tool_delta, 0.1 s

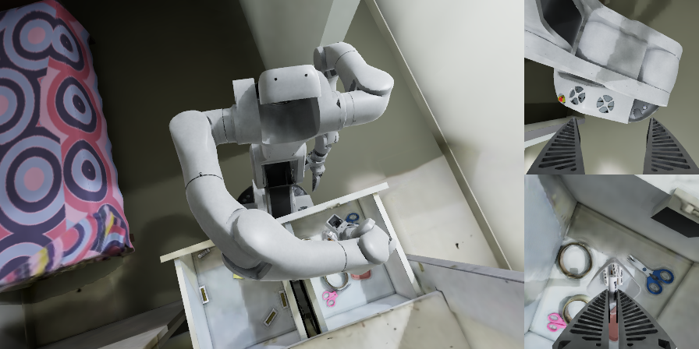R 285 946 -37, 6 100 -7, 71 0 70, 12. L 249 1323 273, -9 92 -39, -43 31 84, 119. Base. Camera 1055, 0 97 23, 100 0 0

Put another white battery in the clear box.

R505500518501500500488 L500500500500500500500 B500500500
